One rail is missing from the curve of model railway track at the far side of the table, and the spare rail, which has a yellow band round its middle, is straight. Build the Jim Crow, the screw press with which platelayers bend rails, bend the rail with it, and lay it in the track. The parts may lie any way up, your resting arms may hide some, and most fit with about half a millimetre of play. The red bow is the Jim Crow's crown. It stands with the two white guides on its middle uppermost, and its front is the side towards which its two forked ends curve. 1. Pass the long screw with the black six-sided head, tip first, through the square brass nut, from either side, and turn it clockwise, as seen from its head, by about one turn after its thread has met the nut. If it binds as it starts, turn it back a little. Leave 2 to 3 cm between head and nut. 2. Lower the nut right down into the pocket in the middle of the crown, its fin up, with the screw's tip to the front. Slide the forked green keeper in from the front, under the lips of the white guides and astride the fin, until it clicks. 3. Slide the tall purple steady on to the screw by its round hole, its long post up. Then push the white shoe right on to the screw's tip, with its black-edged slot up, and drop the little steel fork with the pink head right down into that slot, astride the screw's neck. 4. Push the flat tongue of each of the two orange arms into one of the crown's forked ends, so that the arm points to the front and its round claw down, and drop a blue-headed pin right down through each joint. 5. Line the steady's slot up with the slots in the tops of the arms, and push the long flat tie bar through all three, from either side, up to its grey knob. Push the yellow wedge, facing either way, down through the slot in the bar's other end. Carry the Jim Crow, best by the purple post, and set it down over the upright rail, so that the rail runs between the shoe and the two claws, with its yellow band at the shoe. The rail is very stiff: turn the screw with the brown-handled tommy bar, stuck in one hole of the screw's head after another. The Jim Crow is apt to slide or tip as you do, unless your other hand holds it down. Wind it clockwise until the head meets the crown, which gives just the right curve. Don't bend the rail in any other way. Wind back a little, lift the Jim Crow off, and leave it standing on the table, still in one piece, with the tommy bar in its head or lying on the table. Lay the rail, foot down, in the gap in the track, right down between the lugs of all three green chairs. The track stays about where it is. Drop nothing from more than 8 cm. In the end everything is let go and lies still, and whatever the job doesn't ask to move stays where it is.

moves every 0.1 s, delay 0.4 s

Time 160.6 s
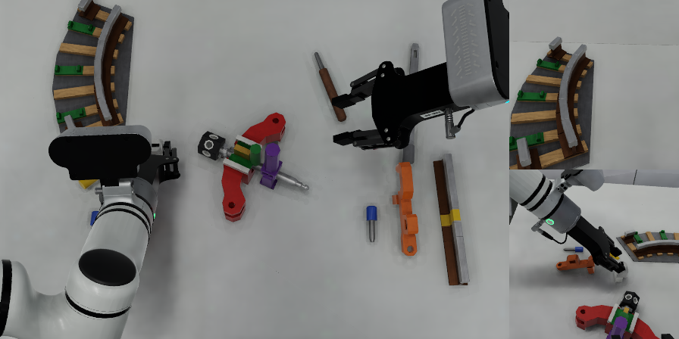C569 R522646320429570507501491600037e597555275 L465684330498571571600500502038e421598268

L502504505
L501502504
L501500502500500499462
L501499501500500499462
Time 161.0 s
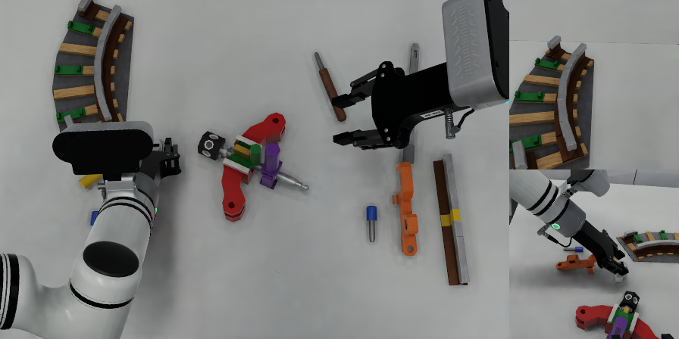C569 R522646320429570507501491600037e597555275 L465686332498571571600500502038e422599268

L501499501500500499475
L500499501500500500483
L500499501500500500483
L500499500500500500483
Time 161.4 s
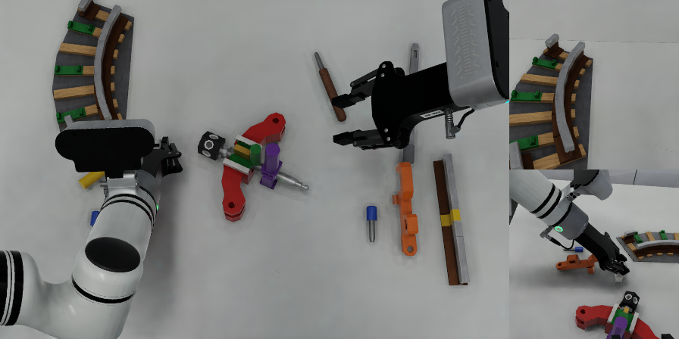C569 R522646320429570507501491600037e597555275 L465687333499571571600500502022e423599268

hold
hold
hold
hold
